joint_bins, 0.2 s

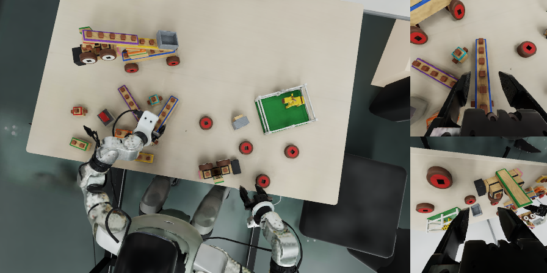R joints 31 -78 -52 -28 -72 -70 -1, 199 -222 123, 47 37 -80, -27 92 28, 51. L joints -44 50 -14 -12 -102 71 53, 335 134 87, 64 -19 -74, -27 -96 0, 51. Camera 268 -50 935, 7 1 -100, 25 -97 0

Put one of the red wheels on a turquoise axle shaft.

128 128 128 128 128 128 128 162 105 118 116 159 139 133 118 159
